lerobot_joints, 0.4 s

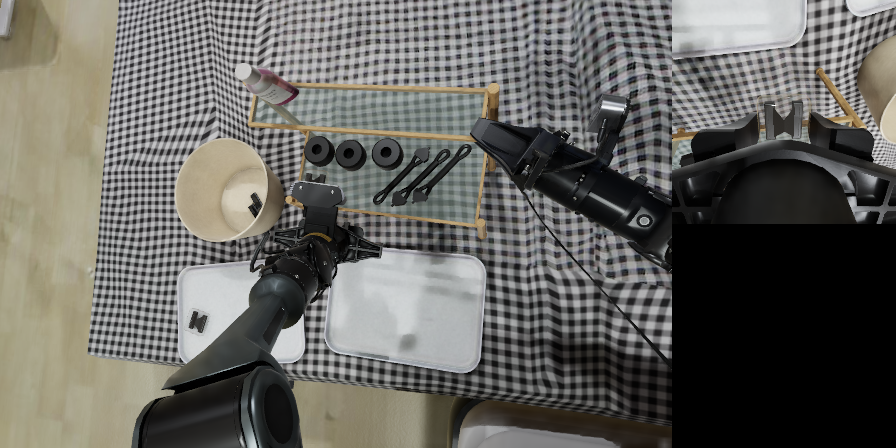R joints 41 161 -115 -27 -43 111, 483 223 367, 51 86 -1, 0 1 100, 9. L joints 22 129 -56 3 4 26, 365 440 212, 31 11 -95, 8 99 14, 48. Camera 296 211 931, 11 31 -95, 8 -95 -30
{"right_j1.pos": 41.2, "right_j2.pos": 160.7, "right_j3.pos": -114.6, "right_j4.pos": -26.6, "right_j5.pos": -43.4, "right_j6.pos": 111.2, "right_grip.pos": 10, "left_j1.pos": 22.4, "left_j2.pos": 129.2, "left_j3.pos": -55.7, "left_j4.pos": 2.6, "left_j5.pos": 3.9, "left_j6.pos": 26.0, "left_grip.pos": 56}

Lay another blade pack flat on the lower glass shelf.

{"right_j1.pos": 41.4, "right_j2.pos": 160.7, "right_j3.pos": -114.6, "right_j4.pos": -26.5, "right_j5.pos": -43.3, "right_j6.pos": 111.2, "right_grip.pos": 0, "left_j1.pos": 18.4, "left_j2.pos": 139.8, "left_j3.pos": -82.5, "left_j4.pos": 0.0, "left_j5.pos": 30.2, "left_j6.pos": 23.7, "left_grip.pos": 41}
